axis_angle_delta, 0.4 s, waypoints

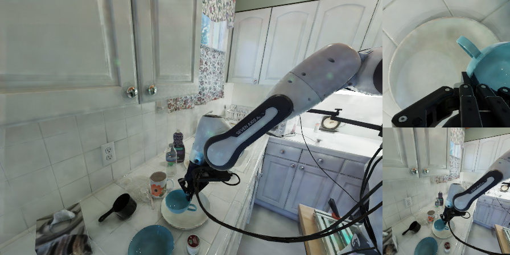R 598 90 105, 15 15 -98, 66 73 21, 4. Camera 392 540 579, 40 -85 -33, -90 -44 4

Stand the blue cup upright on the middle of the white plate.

position: -0.6 -4.4 -1.7; rotation: 0.95 -0.12 0.29 1.2; gripper: 0.0
